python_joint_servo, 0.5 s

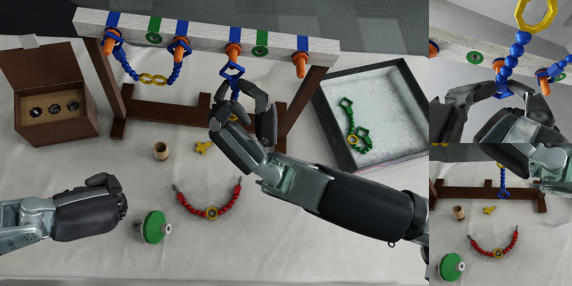R joints -81 -49 62 -103 133 -12 28, 453 -64 319, 95 8 32, 4 94 -34, 13, tips 9 21 126, 9 67 142, -2 35 87, -18 32 83, -36 29 82. L joints -62 76 -52 -126 -72 -29 -14, 307 136 197, 58 -20 -79, -32 -95 0, 22, tips -8 13 126, -5 66 144, 4 34 85, 21 31 80, 37 31 78. Camera 154 1 757, 40 -7 -91, -1 -100 7
right.servo_j([-1.409, -0.859, 1.091, -1.804, 2.325, -0.212, 0.494])
right.gripper.move(0.013)
right.move_thumb(0.009, 0.021, 0.126)
right.move_index(0.009, 0.067, 0.142)
right.move_middle(-0.002, 0.035, 0.087)
right.move_ring(-0.018, 0.032, 0.083)
right.move_little(-0.036, 0.029, 0.082)
left.servo_j([-1.077, 1.332, -0.903, -2.205, -1.251, -0.509, -0.244])
left.gripper.move(0.022)
left.move_thumb(-0.008, 0.013, 0.126)
left.move_index(-0.005, 0.066, 0.144)
left.move_middle(0.004, 0.034, 0.085)
left.move_ring(0.021, 0.031, 0.080)
left.move_little(0.037, 0.031, 0.078)

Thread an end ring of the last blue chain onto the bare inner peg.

right.servo_j([-1.410, -0.858, 1.091, -1.799, 2.325, -0.209, 0.492])
right.gripper.move(0.000)
right.move_thumb(0.009, 0.020, 0.126)
left.gripper.move(0.028)
left.move_thumb(-0.008, 0.014, 0.126)
left.move_index(-0.005, 0.065, 0.143)
